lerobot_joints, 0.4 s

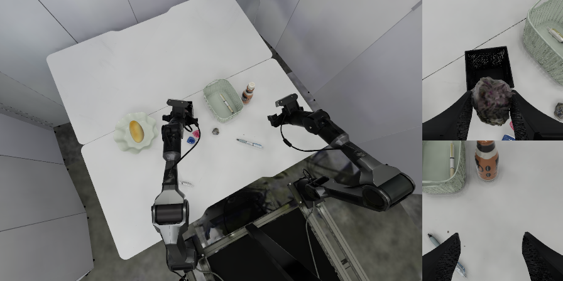R joints 2 81 -54 0 36 0, 348 -296 188, 52 1 -85, 4 -100 1, 65. L joints -23 124 -108 -6 39 13, 532 76 163, 53 -30 -79, -51 -86 -2, 37. Camera 204 111 924, 21 -12 -97, -43 -90 2
{"right_j1.pos": 1.8, "right_j2.pos": 81.1, "right_j3.pos": -53.8, "right_j4.pos": -0.3, "right_j5.pos": 36.4, "right_j6.pos": -0.4, "right_grip.pos": 66, "left_j1.pos": -23.1, "left_j2.pos": 124.4, "left_j3.pos": -107.9, "left_j4.pos": -5.8, "left_j5.pos": 38.7, "left_j6.pos": 12.7, "left_grip.pos": 38}

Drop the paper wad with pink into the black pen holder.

{"right_j1.pos": 1.8, "right_j2.pos": 81.1, "right_j3.pos": -53.8, "right_j4.pos": -0.3, "right_j5.pos": 36.4, "right_j6.pos": -0.4, "right_grip.pos": 67, "left_j1.pos": -22.6, "left_j2.pos": 125.3, "left_j3.pos": -108.4, "left_j4.pos": -6.1, "left_j5.pos": 38.6, "left_j6.pos": 13.0, "left_grip.pos": 0}
